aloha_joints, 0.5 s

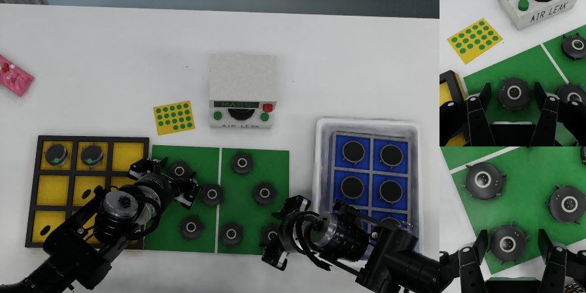R joints 50 -21 1 78 48 -36 -10, 305 -92 19, 12 33 -94, 94 -34 0, 64. L joints -25 8 -45 -71 -43 32 -17, 421 102 18, 59 -28 -76, -42 -91 1, 65. Camera 155 0 1101, 28 2 -96, 7 -100 0
[-0.428, 0.148, -0.781, -1.237, -0.750, 0.564, -0.303, 0.74, 0.866, -0.358, 0.019, 1.365, 0.843, -0.630, -0.169, 0.74]

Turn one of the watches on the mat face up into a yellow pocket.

[-0.456, 0.157, -0.746, -1.214, -0.786, 0.553, -0.316, 0.32, 0.912, -0.351, -0.074, 1.356, 0.930, -0.579, -0.118, 0.32]
